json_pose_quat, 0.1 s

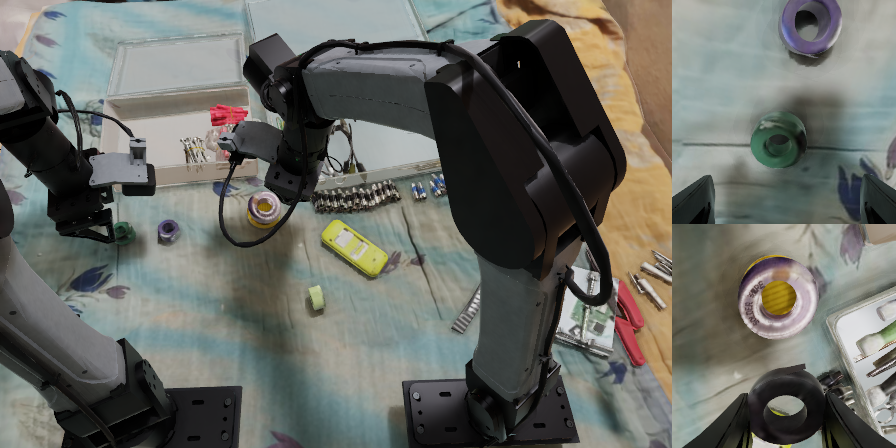R 316 44 93, 10 21 -97, 96 -27 4, 36. L 283 318 77, -3 -7 -100, -96 -28 4, 72. Camera -61 -4 638, 50 -3 -87, -3 -100 2
{"right": {"position": [0.316, 0.044, 0.093], "rotation": [0.054, -0.790, -0.601, -0.105], "gripper": 0.036}, "left": {"position": [0.283, 0.318, 0.077], "rotation": [0.035, 0.799, -0.600, 0.010], "gripper": 0.072}}

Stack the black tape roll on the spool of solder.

{"right": {"position": [0.314, 0.064, 0.097], "rotation": [0.066, -0.763, -0.637, -0.093], "gripper": 0.000}, "left": {"position": [0.286, 0.324, 0.074], "rotation": [0.040, 0.794, -0.606, 0.028]}}
